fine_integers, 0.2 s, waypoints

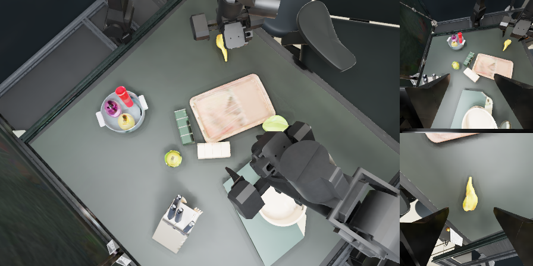R -191 -222 69, -5 -8 -100, 84 -54 1, 86. L 56 50 251, 8 -67 -74, -99 2 -13, 86. Camera 150 24 756, -12 -13 -98, -70 72 -1
-19143,-22202,6863,27116,14753,-1254,8600,5555,5007,25121,17641,-18898,8165,8592

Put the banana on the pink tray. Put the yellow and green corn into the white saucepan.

-19116,-22215,6841,27121,14728,-1254,8600,8415,522,21829,17306,-21005,7972,8600
